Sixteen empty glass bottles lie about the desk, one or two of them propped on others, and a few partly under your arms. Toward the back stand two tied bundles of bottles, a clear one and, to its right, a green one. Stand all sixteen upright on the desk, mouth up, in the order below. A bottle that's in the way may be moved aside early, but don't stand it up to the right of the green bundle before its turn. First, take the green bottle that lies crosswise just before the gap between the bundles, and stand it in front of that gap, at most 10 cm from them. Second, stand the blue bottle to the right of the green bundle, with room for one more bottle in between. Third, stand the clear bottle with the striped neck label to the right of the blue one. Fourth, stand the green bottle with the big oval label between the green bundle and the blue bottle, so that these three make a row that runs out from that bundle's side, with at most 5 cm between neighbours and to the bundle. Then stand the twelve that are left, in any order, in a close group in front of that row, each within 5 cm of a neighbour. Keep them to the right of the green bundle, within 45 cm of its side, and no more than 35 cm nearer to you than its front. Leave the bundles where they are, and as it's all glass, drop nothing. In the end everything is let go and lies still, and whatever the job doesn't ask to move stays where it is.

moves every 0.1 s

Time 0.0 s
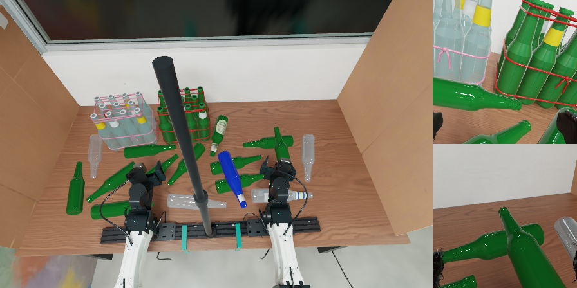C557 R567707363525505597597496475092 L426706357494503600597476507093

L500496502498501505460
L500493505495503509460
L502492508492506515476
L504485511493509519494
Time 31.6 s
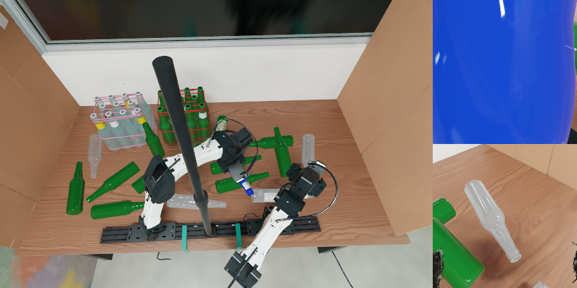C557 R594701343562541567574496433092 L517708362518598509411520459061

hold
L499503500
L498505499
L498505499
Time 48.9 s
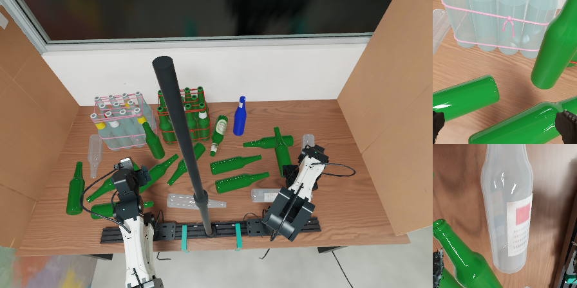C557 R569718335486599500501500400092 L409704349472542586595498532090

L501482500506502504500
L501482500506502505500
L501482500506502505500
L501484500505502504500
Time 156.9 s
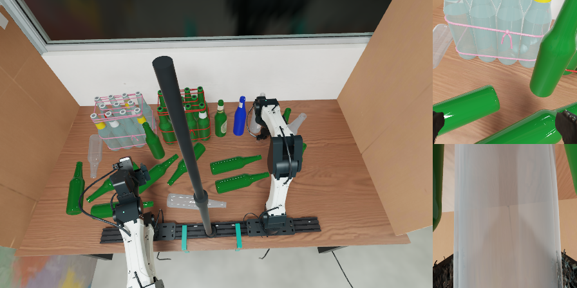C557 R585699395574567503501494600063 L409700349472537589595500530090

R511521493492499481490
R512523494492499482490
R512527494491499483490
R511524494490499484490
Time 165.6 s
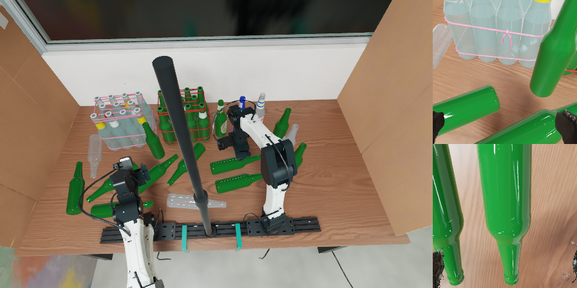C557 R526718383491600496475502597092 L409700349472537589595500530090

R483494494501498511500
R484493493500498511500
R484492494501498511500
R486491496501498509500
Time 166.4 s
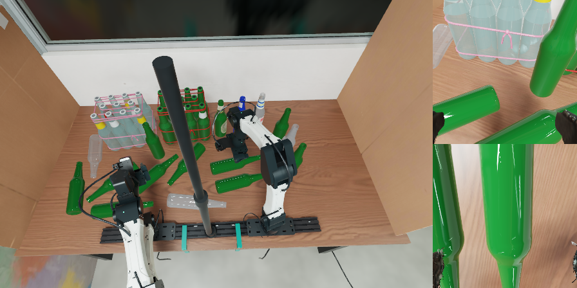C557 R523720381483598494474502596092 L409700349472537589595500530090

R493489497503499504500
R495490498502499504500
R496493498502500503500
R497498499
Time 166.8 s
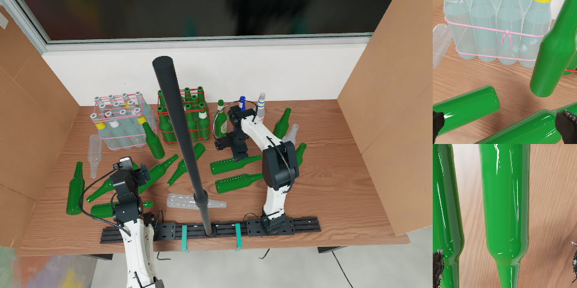C557 R521717381479598496473499596092 L409700349472537589595500530090

hold
hold
hold
R506514500499500499500
R512528501497500499500
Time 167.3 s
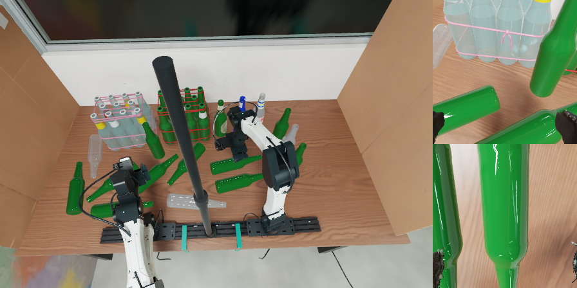C557 R521719381478598496473498596092 L409700349472537589595500530090

R514530499496500498500
R514535500496500498500
R513543500495500498500
R512542498493500497500
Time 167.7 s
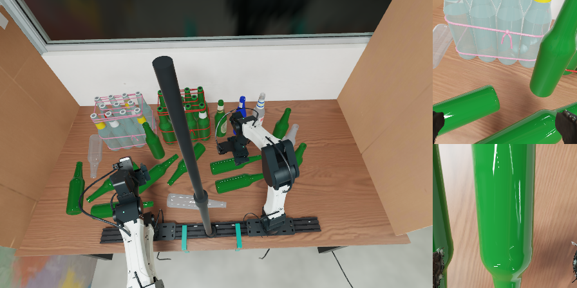C557 R524728381479598496473498596092 L409700349472537589595500530090

R510542496493500497500
R506538497496500498500
R505535496496500498500
R503531494495500498500
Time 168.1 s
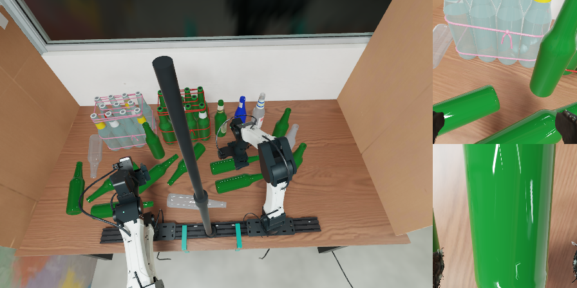C557 R524738381479598494472500596092 L409700349472537589595500530090

R501527495496499498500
R500524495497499498500
R500521495496499498500
R499520495496499498500
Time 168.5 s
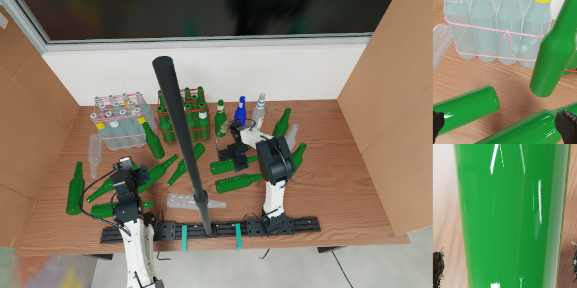C557 R524742381479598495472499596092 L409700349472537589595500530090

R499519496496499498500
R500516498498501499500
R502513502500502499500
R503511502
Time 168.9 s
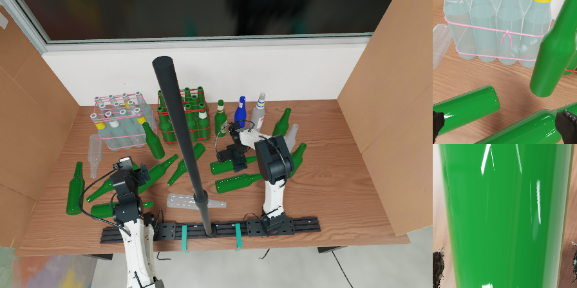C557 R523744381478598496471497596092 L409700349472537589595500530090

R503509500
R503509499498502499500
R503509499498502499500
R504509498497502498500
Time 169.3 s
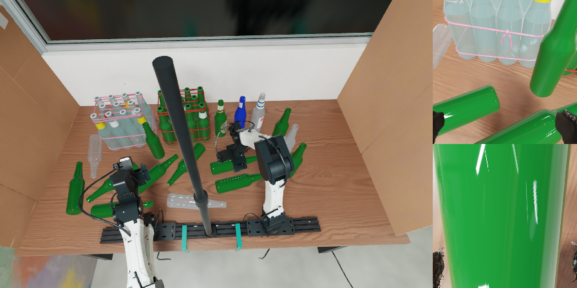C557 R523745382478598497472497596092 L409700349472537589595500530090

R503508498497501499500
R503506499
R502503500
hold
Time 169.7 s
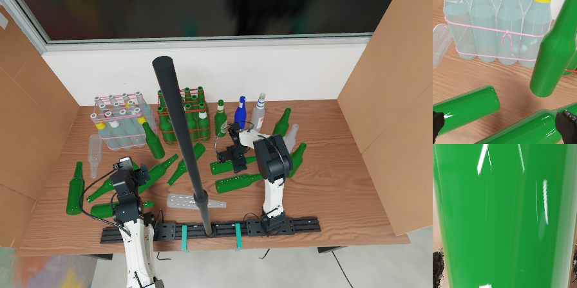C557 R523747381479598495472499596092 L409700349472537589595500530090

hold
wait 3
R500499501501500500460
R500499501501500500460
R500500501500500500460
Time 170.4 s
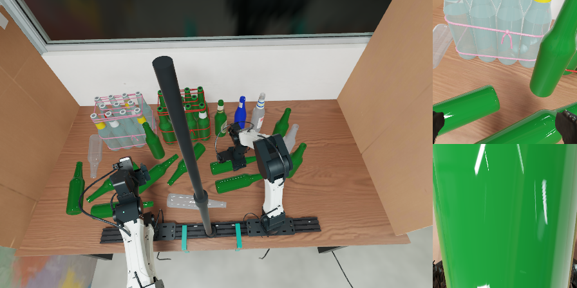C557 R523747381479598495472499596066 L410700349472537589595500530090

R500499500500500499460
R500499501501500500460
R500499502501500500460
R501492501
R503485501
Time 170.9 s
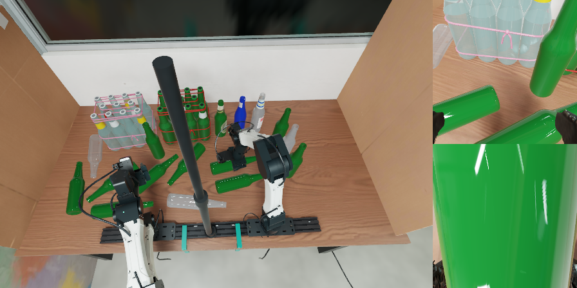C557 R523747380479598494472500596066 L410700349472537589595500530090

R503476503
R502468507503500501490
R500458515507499501490
R500450520510499501490
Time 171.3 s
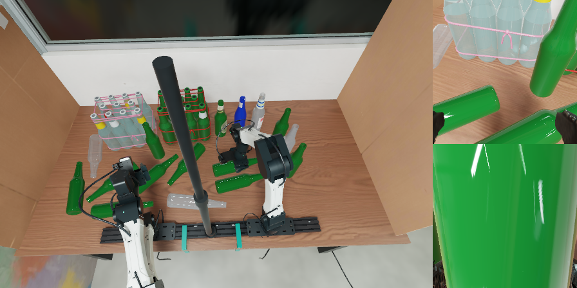C557 R526745377483598487473508596066 L410700349472537589595500530090

R505446525514498497490
R510447527516497492490
R507458524514497494490
R503469518512497497490
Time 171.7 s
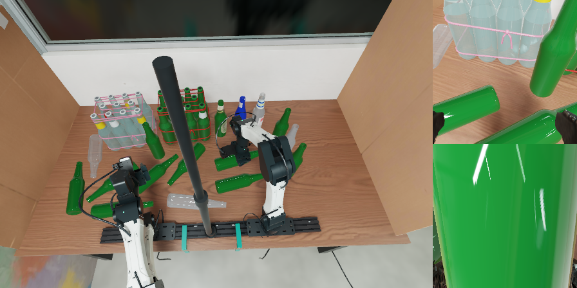C557 R529734381491599493473504596066 L410700349472537589595500530090

R499476513510497500490
R497478511509498501490
R496478511508498502490
R495477510508498502490
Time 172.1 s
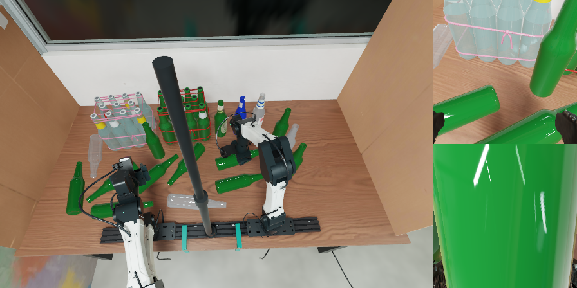C557 R530733382493600494472503596066 L410700349472537589595500530090

R495480510507498503490
R497486507505499502490
R498495503
R499500500
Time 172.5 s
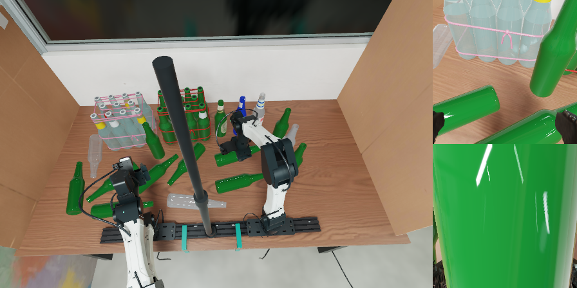C557 R529728385491600501471496596066 L410700349472537589595500530090

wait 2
R502498504502498495490
R505495508505497489490
R513492514508496482490
R520492517509497478490
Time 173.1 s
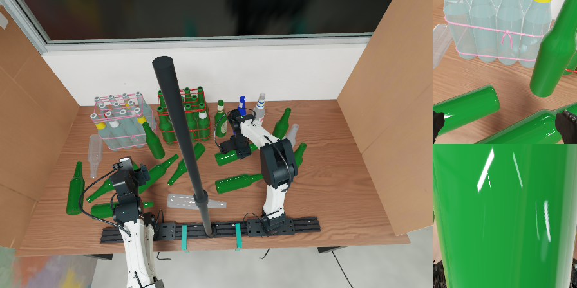C557 R530725387499600506468494595066 L410700349472537589595500530090

R526492519510497475490
R529492520510498473490
R530492520509498472490
R531492521509498471490
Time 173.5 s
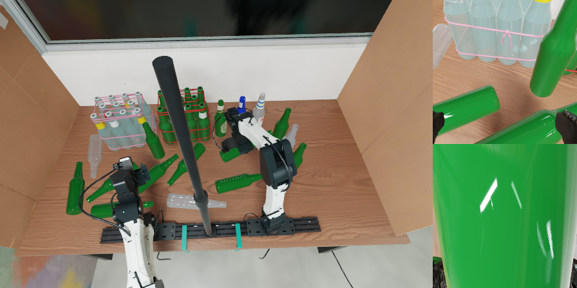C557 R536719393520596518464490593066 L410700349472537589595500530090

R531494522509498470490
R531495521508498469490
R531493522508498468490
R530490524509499468490
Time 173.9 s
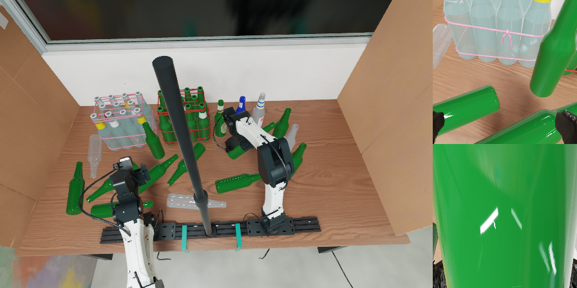C557 R543715398541587526460492591066 L410700349472537589595500530090

R530487525510499468490
R530485524510499467490
R531483524510499467490
R531482523509500466490
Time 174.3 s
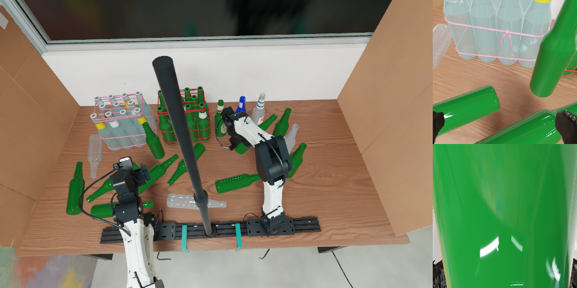C557 R549710405559572536457491590066 L410700349472537589595500530090

R534482522508502465490
R536482521507503464490
R534482521508504464490
R534482519507505463490
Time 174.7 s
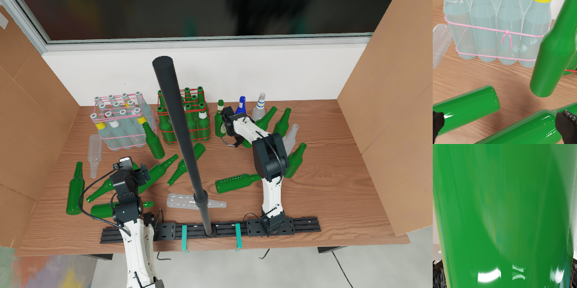C557 R555706412574553542455493589066 L410700349472537589595500530090

R530492516506505464490
R525500512503506467490
R522507504499506470490
R518513496496506475490
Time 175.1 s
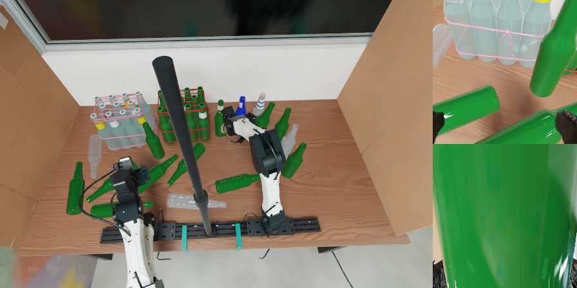C557 R558705419583534544456492589066 L410700349472537589595500530090

R514513492495505480490
R512513490495505483490
R511514491497504486490
R510515491498504487490
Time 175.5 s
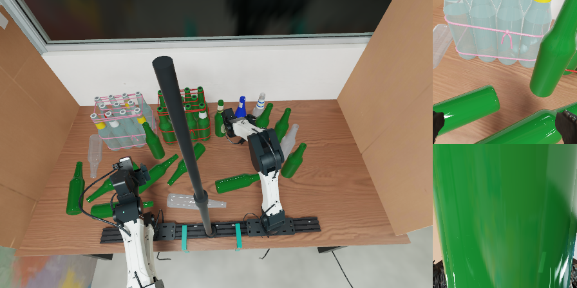C557 R558707419585530544456494590066 L410700349472537589595500530090

R510516490496504487490
R511516489496504487490
R511513489497504487490
R510510489496504487490
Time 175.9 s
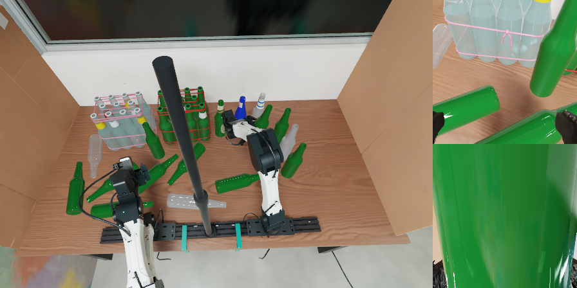C557 R558710419585530544455495589066 L410700349472537589595500530090

R510508489496504487490
R510507490497505487490
R510507490497505488490
R510506490498504488490
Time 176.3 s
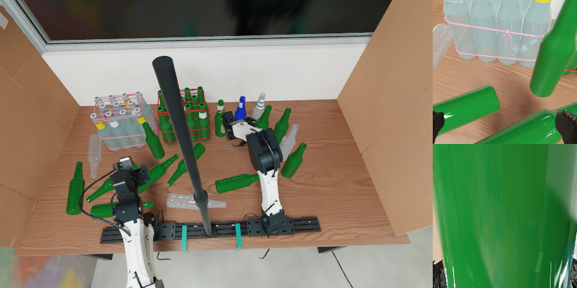C557 R559712418586529542456499590066 L410700349472537589595500530090

R508502493500504490490
R508497493500503491490
R506495495500503493490
R504495497501502495490
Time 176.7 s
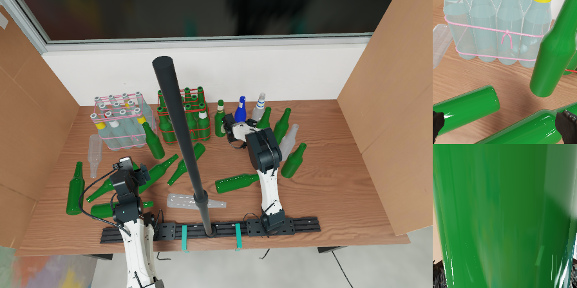C557 R560712417589523540458502591066 L410700349472537589595500530090

R501496499501501497490
R500498501
hold
hold
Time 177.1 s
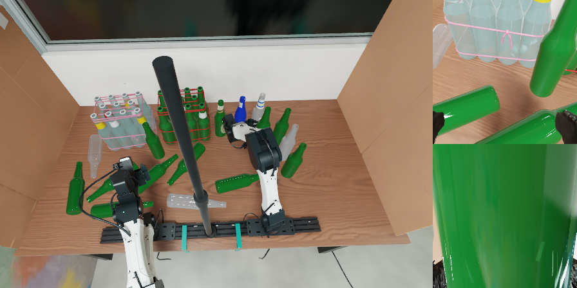C557 R561711417589521540459503591066 L410700349472537589595500530090

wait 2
R499506501
R499510500
R500512500
R500511499
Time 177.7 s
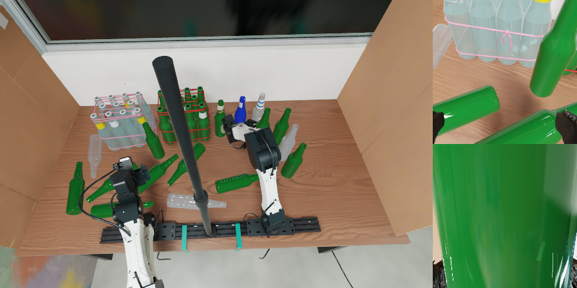C557 R560713417589521540459501591066 L410700349472537589595500530090

R500511498
R500511498
R500512498
R500512497
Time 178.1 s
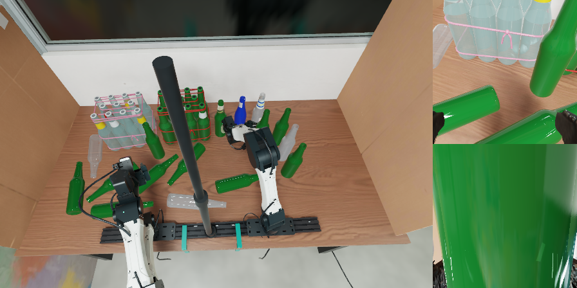C557 R560716417589521540459501591066 L410700349472537589595500530090

R501509497
R500506497
R500504498
R500503498
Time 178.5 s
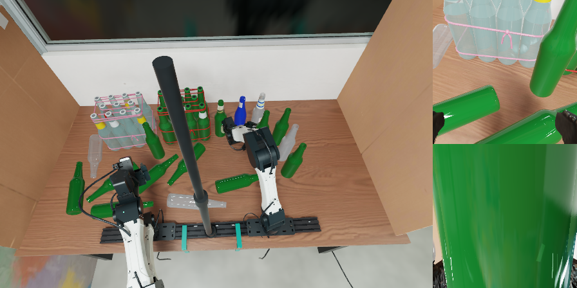C557 R560717417589521540459501591066 L410700349472537589595500530090

R500503498
R500503498
R500503498
R500502499
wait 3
R500504500
R500506500
R500506500
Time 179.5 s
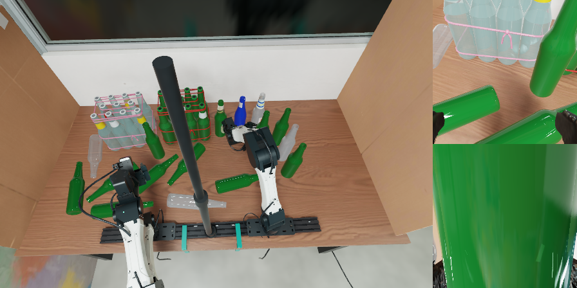C557 R561718417589521540459502591066 L410700349472537589595500530090

R500506500
R500506499
R500506499
R500506500
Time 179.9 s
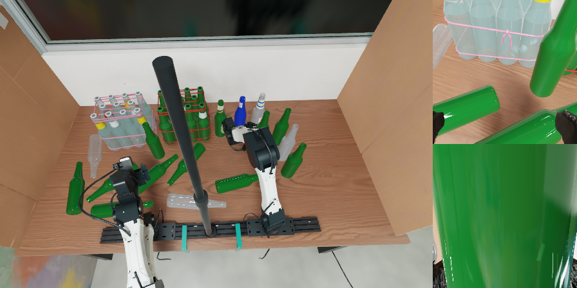C557 R561718417589520540459501591066 L410700349472537589595500530090

R500506500
R500506500
R500506500
R500506499
R500506499
R500506499
R500505500
R500505500
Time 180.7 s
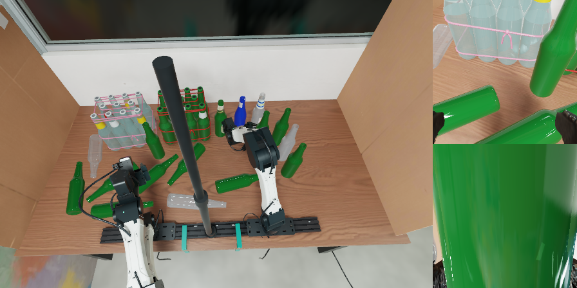C557 R561718417590520540459501591066 L410700349472537589595500530090

R500505500499500501526
R500505500499500501526
R500504500499500501522
R500496501
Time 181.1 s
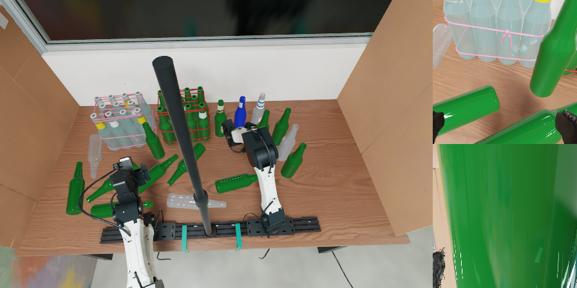C557 R561721416590521539459504591091 L410700349472537589595500530090

R499491501
R499491501
R491485503504499502500
R482478505505498502500
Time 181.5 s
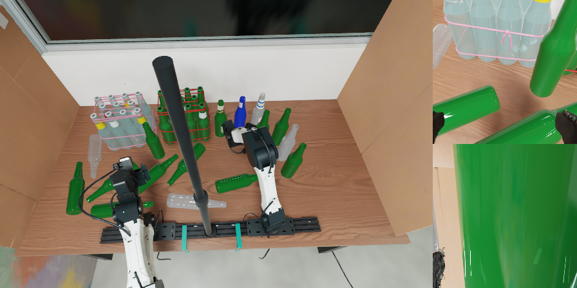C557 R561721415590522538460508591091 L410700349472537589595500530090

R475472504507498503500
R469469504511498504500
R467471501512499504500
R469475500513500505500
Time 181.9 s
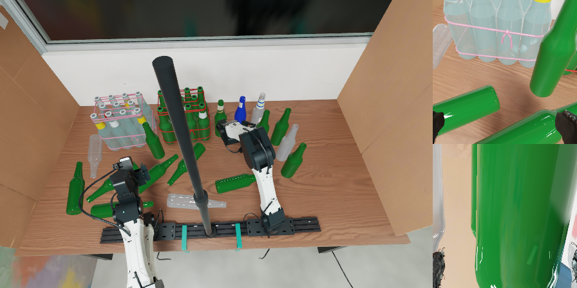C557 R554712413590522538458512590091 L410700349472537589595500530090

R468481499514500506500
R466485497513500506500
R461488494511499508500
R457491493510498511500
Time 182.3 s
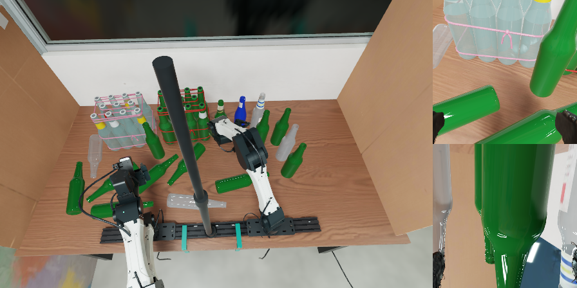C557 R546706410589522539458510590091 L410700349472537589595500530090

R455495491506498514500
R454497490501497514500
R455499489498496515500
R455499488496495516500
